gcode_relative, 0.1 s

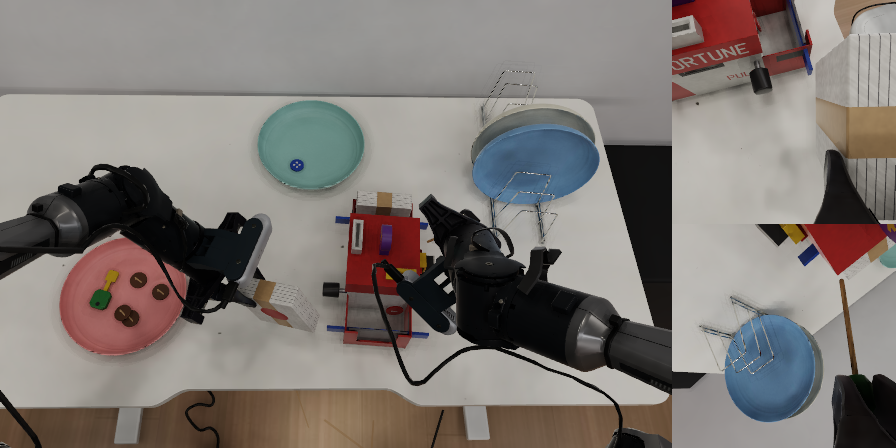R 292 -174 248, 67 -15 -73, 58 71 40, 14. L 235 97 180, -15 -51 -85, -95 30 -1, 28. Camera -2 1 854, 44 -2 -90, -1 -100 2

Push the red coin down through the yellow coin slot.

T1 G91 G1 X-8.9 Y-3.4 Z-2.4 A-1.7 B-0.2 C1.6 S0.0
T2 G91 G1 X0.0 Y0.0 Z0.0 A0.0 B0.0 C0.0 S16.9
